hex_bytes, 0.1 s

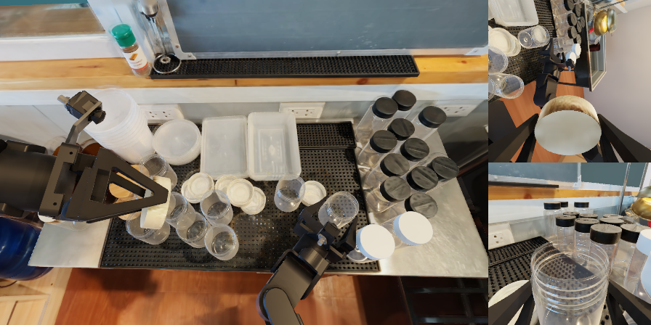R 179 512 141, 66 4 75, 75 0 -66, 68. L -122 268 92, 85 53 1, 52 -83 -17, 60. Camera 576, -4 89 45, 100 4 0

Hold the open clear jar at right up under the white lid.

8057FE8028008008005048008008008008008008A6
